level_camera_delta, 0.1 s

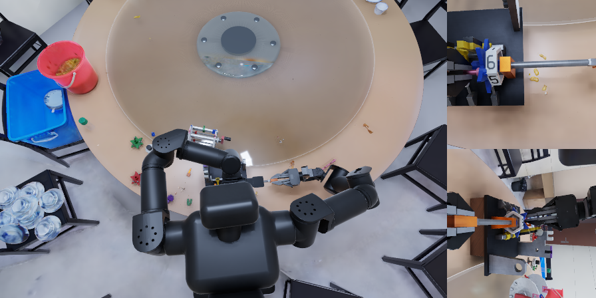R 237 1146 232, -96 25 -10, -10 0 100, 14. L 29 1115 198, 1 99 12, 8 12 -99, 6. Camera 1258, -2 94 33, 100 2 0

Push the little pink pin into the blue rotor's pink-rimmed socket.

R500500500500500500486 L507500501500500499494
